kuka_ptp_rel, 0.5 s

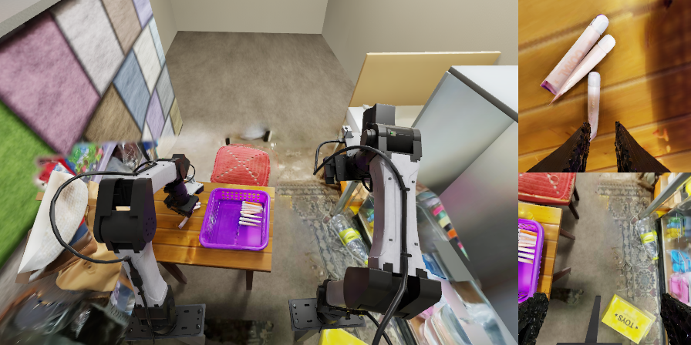R joints -14 78 98 -85 -6 -12, 276 -275 308, 43 0 -90, -1 -100 -1, 94. L joints -2 110 74 -56 0 22, 336 216 41, -3 0 -100, -42 -91 1, 23. Camera -125 -19 810, 64 -4 -76, -5 -100 1

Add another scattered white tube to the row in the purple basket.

L: PTP_REL {A1 0.03, A2 0.27, A3 -0.42, A4 0.75, A5 -0.12, A6 0.66}
L: GRIP(24.3)
